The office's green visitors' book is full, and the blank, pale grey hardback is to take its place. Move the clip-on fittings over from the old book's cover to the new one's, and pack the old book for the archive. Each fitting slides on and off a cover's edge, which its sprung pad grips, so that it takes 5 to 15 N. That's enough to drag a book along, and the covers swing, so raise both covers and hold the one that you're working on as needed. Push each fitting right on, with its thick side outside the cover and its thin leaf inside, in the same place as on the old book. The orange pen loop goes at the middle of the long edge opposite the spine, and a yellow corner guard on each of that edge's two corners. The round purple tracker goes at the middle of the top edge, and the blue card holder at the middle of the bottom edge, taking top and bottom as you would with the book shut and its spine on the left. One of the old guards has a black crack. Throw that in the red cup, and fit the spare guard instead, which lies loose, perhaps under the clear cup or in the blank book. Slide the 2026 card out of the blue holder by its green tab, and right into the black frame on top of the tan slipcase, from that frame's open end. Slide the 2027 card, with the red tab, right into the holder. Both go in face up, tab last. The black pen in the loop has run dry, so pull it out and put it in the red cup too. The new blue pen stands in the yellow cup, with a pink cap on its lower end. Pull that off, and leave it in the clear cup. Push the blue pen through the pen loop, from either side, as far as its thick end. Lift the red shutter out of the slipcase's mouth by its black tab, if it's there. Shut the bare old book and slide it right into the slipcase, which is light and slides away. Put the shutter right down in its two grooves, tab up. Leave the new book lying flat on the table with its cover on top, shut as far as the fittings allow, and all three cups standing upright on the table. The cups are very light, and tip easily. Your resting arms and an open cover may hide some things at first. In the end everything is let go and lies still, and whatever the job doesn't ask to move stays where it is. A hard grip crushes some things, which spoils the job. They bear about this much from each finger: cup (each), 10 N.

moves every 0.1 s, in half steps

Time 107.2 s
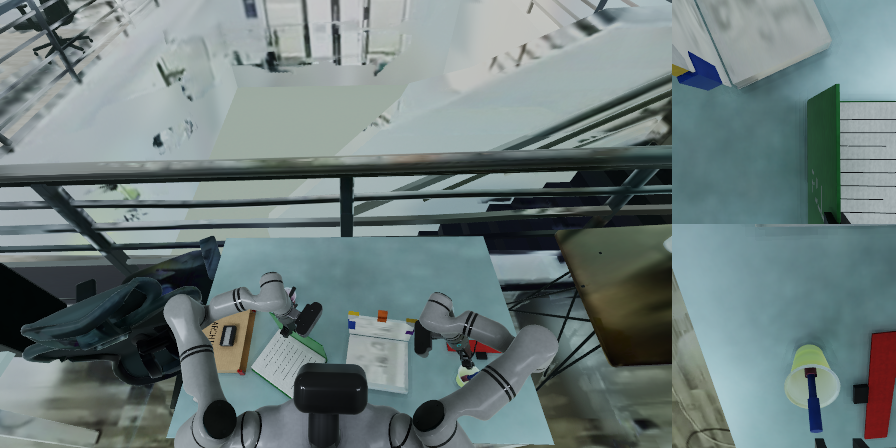C551 R597759322549587488514506599027e598673302 L459759347503600505444506417003e407684328

R525526492498500494500 L529498506492536505497
R519526493500500494505 L524498504492536505497
R518524495500500494505 L520498504494536506497
R514522495498498496500 L514498503498536504497
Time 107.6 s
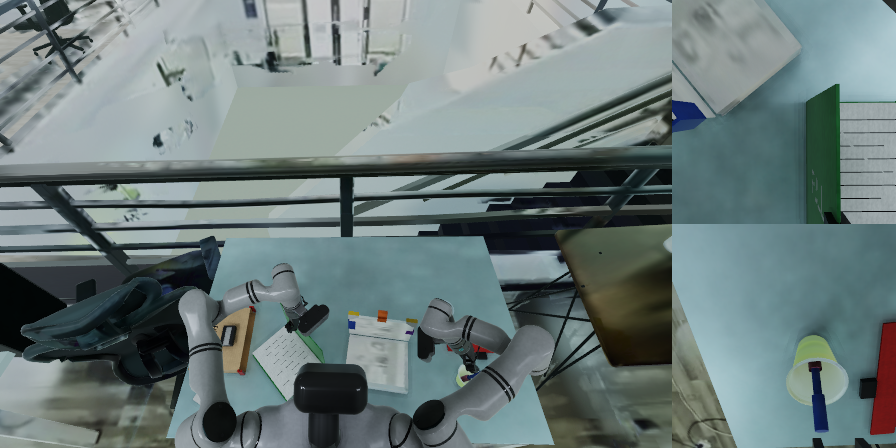C551 R601764320552584488514506599031e599677302 L464759348500600501424501435003e414684331

R512520495500500496500 L508498499498538502497e514510505
R510516495 L502498498498536500497e506512502
R506516498498500496500 L502500498500534500497
R504510500 L502500500500520500497
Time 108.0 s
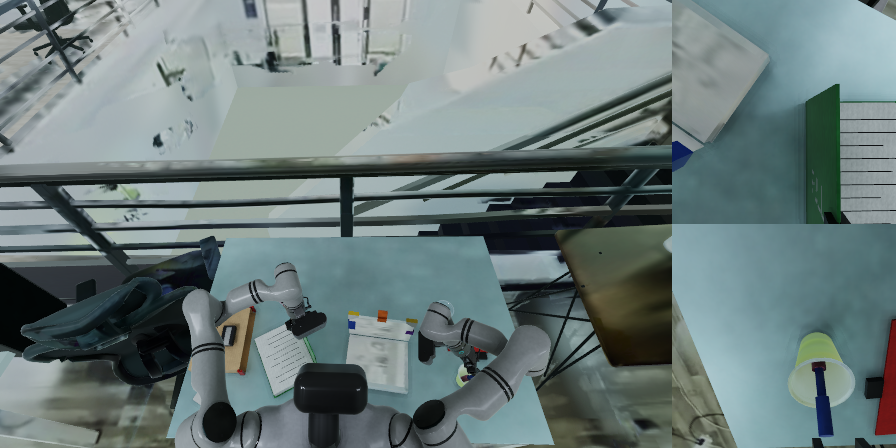C551 R603767319554583487514507599031e599679303 L464759348500600500410500456003e415685331

R502508500 L502498500500522500497
R506508500 L502498498500532500497
R506512498500500498500 L502498498500536500497
R506512498 L502498498500538500497
